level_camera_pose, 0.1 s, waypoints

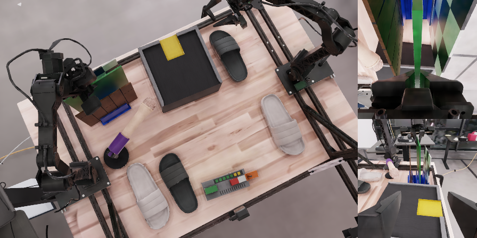R 119 1066 538, -84 28 -47, -49 0 87, 59. L -274 1122 318, 43 84 31, -55 -3 84, 5. Camera 1386, 1 98 18, 100 -1 0
R530766384416528453451500587059 L432780330543584531445497584005

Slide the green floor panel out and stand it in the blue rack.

R530767384416527453451499587060 L431786331543584532446496584000
